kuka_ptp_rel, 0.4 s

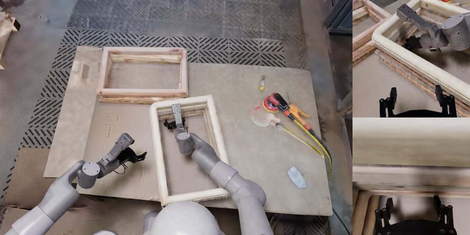R joints 49 2 -69 -54 70 24 -35, 617 69 55, 72 23 -65, 30 -95 -1, 71. L joints -78 94 94 -130 -77 24 -5, 392 210 251, 61 -52 -60, -65 -76 0, 70. Camera 64 34 1314, 41 2 -91, 5 -100 0

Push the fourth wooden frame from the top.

R: PTP_REL {A1 1.90, A2 -0.13, A3 -2.69, A4 1.61, A5 2.79, A6 -1.27, A7 0.49}
L: GRIP(70.6)
